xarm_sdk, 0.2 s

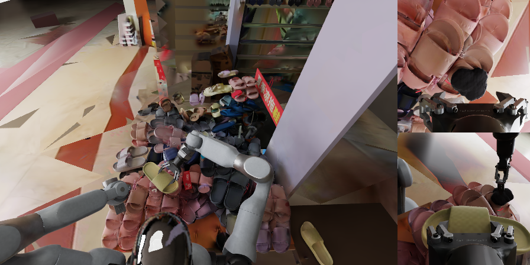R 417 88 380, -37 62 -69, 60 73 34, 78. L 371 336 337, 42 32 -85, -49 87 8, 101. Camera -101 -65 1274, 70 -5 -71, -4 -100 3
right.set_servo_cartesian([417.4, 87.8, 380.2, 154.0, -39.9, 157.8])
right.set_gripper_position(648)
left.set_servo_cartesian([371.2, 335.5, 337.2, 174.3, 31.4, -153.6])
left.set_gripper_position(847)

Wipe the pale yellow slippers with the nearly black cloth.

right.set_servo_cartesian([417.2, 87.5, 380.2, 154.2, -39.9, 157.7])
right.set_gripper_position(418)
left.set_servo_cartesian([377.5, 338.9, 324.8, 173.7, 31.4, -154.5])
left.set_gripper_position(850)
